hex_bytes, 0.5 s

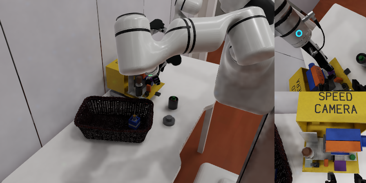R 101 567 951, -24 96 15, 49 -2 87, 43. L 70 519 843, 16 64 75, 36 67 -65, 56. Camera 731, 0 58 81, 100 0 0

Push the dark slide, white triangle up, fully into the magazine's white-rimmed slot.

82287F79C841A024D94A69BC71D9549CA6B38681A7
